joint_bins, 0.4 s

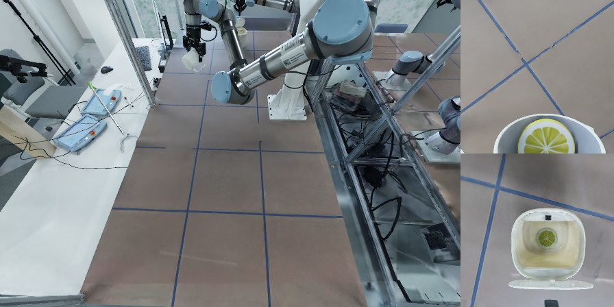R joints 101 -107 106 -95 126 -117, 351 -915 263, 4 -14 -99, 97 25 0, 2. L joints -52 -162 -86 -53 -116 79, 604 70 411, 9 12 -99, -81 59 0, 81. Camera 378 1118 1024, 2 -56 -83, -100 -3 0

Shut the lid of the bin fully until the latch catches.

126 127 127 132 128 131 5 128 128 128 128 128 128 194
